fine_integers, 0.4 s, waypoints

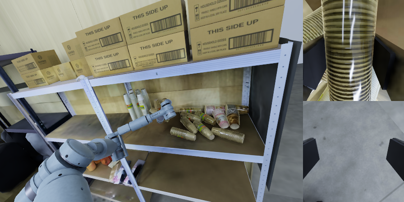R 563 -420 -287, 57 -2 -82, 0 -100 3, 88. L 636 744 72, 33 64 -69, -85 -12 -51, 45. Base. Head 54 32. Camera 145 33 613, 47 78 -41, 77 -59 -24
56272,-42044,-28651,29715,121,9350,8799,63633,74432,7247,-18979,13698,1516,4516,0,0,0,9509,5591

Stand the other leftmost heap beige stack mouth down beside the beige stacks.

56265,-42066,-28641,29715,127,9371,8679,63269,77671,7817,-13600,15306,3191,4233,-1,0,-2,9486,5594
